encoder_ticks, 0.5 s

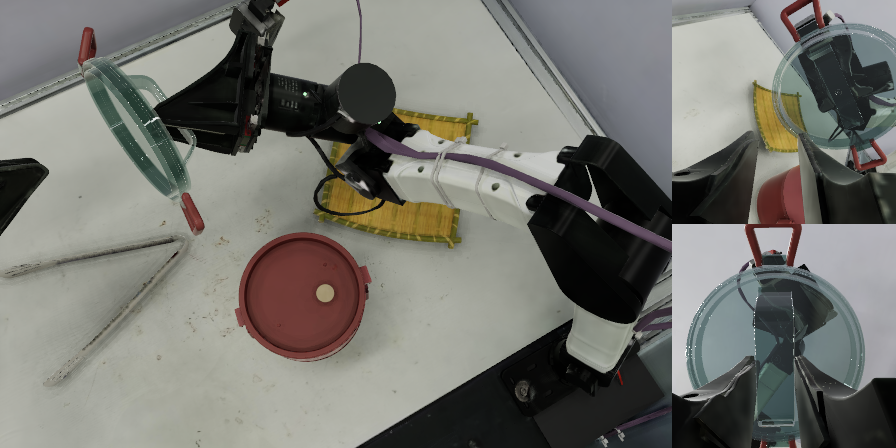R joints 24 116 73 64 -33 101, 437 26 321, 47 82 33, 20 26 -94, 25. L joints 3 102 82 17 65 -41, 455 167 317, 47 -88 -4, -64 -37 68, 29. Camera 158 2 775, 23 -14 -96, -48 -88 1
2323,3363,2881,2781,1668,3193,25,2085,3209,2976,2245,2784,1586,29

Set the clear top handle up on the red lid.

2292,3214,2900,2468,1438,2870,0,2103,3165,2912,2193,2878,1705,30
